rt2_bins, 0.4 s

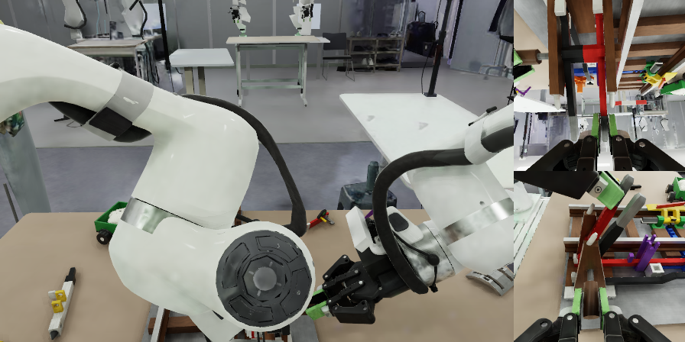R 361 -120 85, -4 86 -50, 100 5 1, 17. L 378 -19 161, 79 5 -62, -6 100 0, 8. Camera -108 -34 557, 90 1 -43, 1 -100 -1

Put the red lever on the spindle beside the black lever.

0 128 133 128 128 128 128 254 128 128 128 128 128 128 255
